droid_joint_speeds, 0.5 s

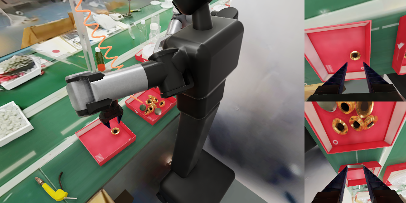R joints -87 -33 97 -121 -71 87 -62, 213 -117 98, 4 -23 -97, 99 -8 6, 50. L joints -54 85 -79 -120 70 58 44, 246 314 75, 0 0 -100, -18 -98 0, 52. Camera -317 657 942, 44 -51 -73, -74 -67 2

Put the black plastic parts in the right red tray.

[0.24, -0.25, 0.31, 0.25, 0.23, -0.06, -0.52, 0.62, -0.15, -0.35, 0.08, -0.06, 0.14, 0.31, -0.63, 0.48]
